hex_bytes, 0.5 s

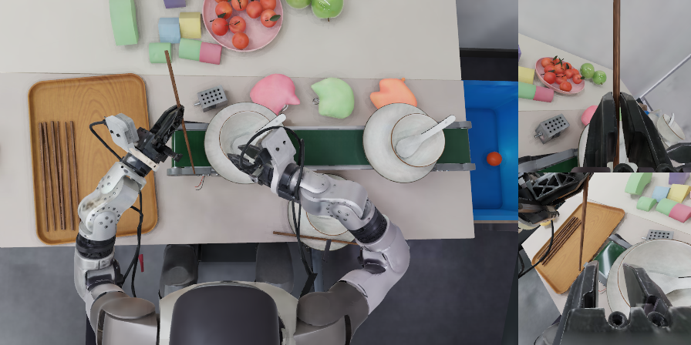R 18 727 118, -77 47 44, 63 40 67, 21. L -88 696 193, 56 3 83, 67 -61 -43, 5. Camera 934, 8 99 12, 100 -8 0

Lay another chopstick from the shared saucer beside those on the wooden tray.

673AA05E48345CE692BC574F4E66B9A0A6448A1FFF
